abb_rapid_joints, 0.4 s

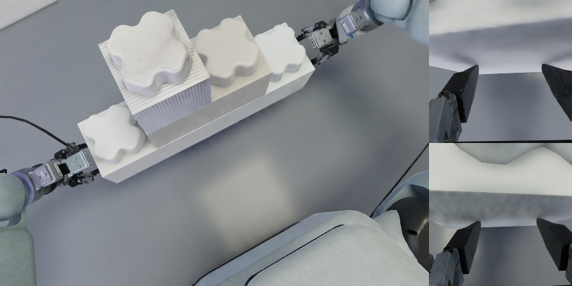R joints -136 -14 73 84 33 18 -48, 445 -374 313, 21 52 -83, 97 -2 23, 60. L joints 39 -29 0 -94 -4 8 69, 466 235 312, 18 -53 -83, -97 3 -23, 61. Camera 161 50 1336, 17 -10 -98, -49 -87 0
T_ROB_R: MoveAbsJ [-136.3,-13.9,72.9,84.1,33.1,18.0,-47.8], vmax, fine, tool0;
T_ROB_R: g_MoveTo 60.1;
T_ROB_L: MoveAbsJ [39.0,-29.3,-0.1,-94.5,-3.7,7.5,68.8], vmax, fine, tool0;
T_ROB_L: g_MoveTo 61.0;

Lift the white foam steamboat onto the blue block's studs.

T_ROB_R: MoveAbsJ [-141.5,-26.1,74.0,69.2,42.0,28.2,-51.3], vmax, fine, tool0;
T_ROB_R: g_MoveTo 59.3;
T_ROB_L: MoveAbsJ [34.8,-33.9,2.8,-93.8,-3.1,11.5,68.1], vmax, fine, tool0;
T_ROB_L: g_MoveTo 59.8;
